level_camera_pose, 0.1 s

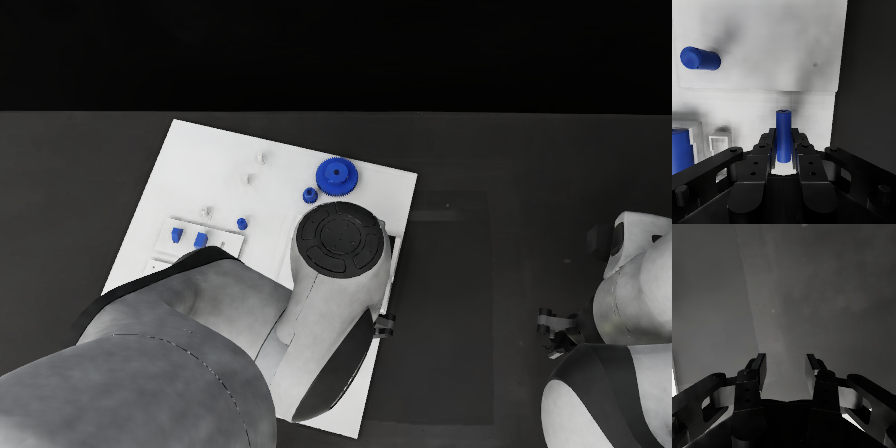R 261 664 124, 0 100 0, 97 0 -23, 36. L 6 774 173, 1 100 1, 98 0 -21, 13. Camera 822, 0 93 38, 100 0 0
R565666281500600500597500477036 L501694293501600501598500479013

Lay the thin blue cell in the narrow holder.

L486689290500600500597500476000
